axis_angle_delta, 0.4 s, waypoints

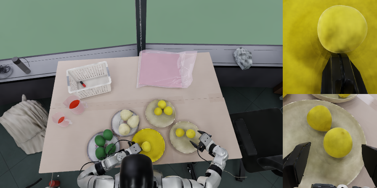R 251 -327 67, 63 57 -52, 72 -68 14, 72. L 192 -12 14, 39 -71 -59, -88 -48 0, 0. Camera 22 -19 1097, 44 1 -90, 0 -100 -1

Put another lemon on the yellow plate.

right position: 3.1 1.8 -3.6; rotation: -0.70 0.66 -0.26 4.2; gripper: 7.3
left position: -0.4 0.7 -1.0; rotation: 0.80 0.60 0.05 2.5
